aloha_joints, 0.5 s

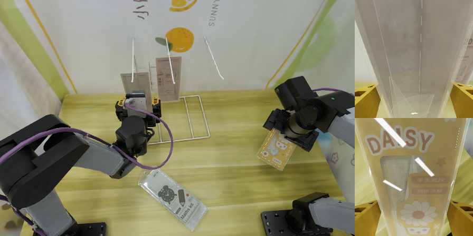R joints 15 68 54 -62 19 53, 233 -323 148, 31 -26 -92, -64 -77 0, 83. L joints -44 103 31 69 -43 -2, 374 130 162, 100 -1 -4, -1 -100 1, 83. Camera -73 52 709, 56 -6 -83, -7 -100 3
[-0.766, 1.796, 0.549, 1.199, -0.751, -0.039, 0.90, 0.261, 1.183, 0.938, -1.085, 0.338, 0.919, 0.89]

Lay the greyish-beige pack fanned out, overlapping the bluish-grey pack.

[-0.883, 1.674, 0.431, 1.189, -0.898, -0.046, 0.70, 0.261, 1.183, 0.938, -1.085, 0.338, 0.919, 0.70]
